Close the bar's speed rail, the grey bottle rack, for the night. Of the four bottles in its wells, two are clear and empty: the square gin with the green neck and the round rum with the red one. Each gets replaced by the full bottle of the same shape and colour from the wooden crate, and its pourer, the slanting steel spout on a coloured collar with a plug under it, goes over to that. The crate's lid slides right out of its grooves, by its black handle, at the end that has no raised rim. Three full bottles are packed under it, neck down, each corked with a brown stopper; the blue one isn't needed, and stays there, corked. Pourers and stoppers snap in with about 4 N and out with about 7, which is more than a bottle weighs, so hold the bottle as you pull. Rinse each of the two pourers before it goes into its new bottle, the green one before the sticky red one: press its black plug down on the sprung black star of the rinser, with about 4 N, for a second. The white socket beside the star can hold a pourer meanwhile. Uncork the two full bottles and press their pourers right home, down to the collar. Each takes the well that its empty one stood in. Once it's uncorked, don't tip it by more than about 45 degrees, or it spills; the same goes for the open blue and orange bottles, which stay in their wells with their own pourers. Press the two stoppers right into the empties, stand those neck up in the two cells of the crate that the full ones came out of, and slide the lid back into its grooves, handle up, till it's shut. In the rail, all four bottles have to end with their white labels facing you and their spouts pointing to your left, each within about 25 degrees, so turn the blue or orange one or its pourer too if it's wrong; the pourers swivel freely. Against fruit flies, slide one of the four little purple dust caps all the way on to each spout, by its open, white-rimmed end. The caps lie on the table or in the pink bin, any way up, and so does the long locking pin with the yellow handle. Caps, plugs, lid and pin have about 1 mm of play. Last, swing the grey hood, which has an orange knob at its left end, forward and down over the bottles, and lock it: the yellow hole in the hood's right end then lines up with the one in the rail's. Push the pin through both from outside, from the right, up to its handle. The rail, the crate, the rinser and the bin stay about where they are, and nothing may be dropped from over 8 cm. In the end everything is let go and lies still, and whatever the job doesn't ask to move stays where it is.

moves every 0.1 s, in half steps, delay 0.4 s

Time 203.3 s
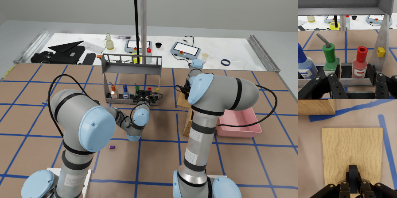C551 R577735447500600500405500531017 L498699422505546589600500494057

L487486496
L489486496
L489488496
L491490498
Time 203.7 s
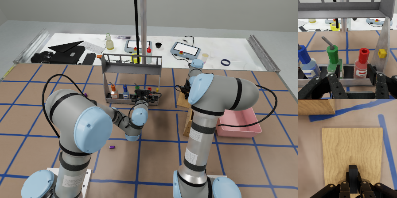C551 R577734447500600500405500531017 L496697421505546589600500494057

L491492498
L493492497
L493492497
L494492499
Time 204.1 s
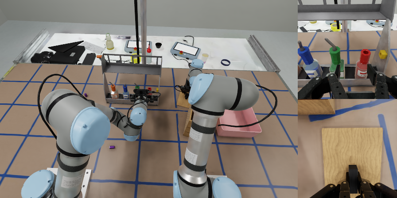C551 R577734447500600500405500531017 L495696421505546589600500494057

L494492499
L494494499
L494494499
L494494499
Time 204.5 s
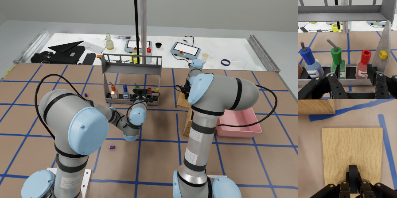C551 R577734447500600500405500531017 L494695420505546589600500494057

L494494499
L493494497
L493494497
L493494497
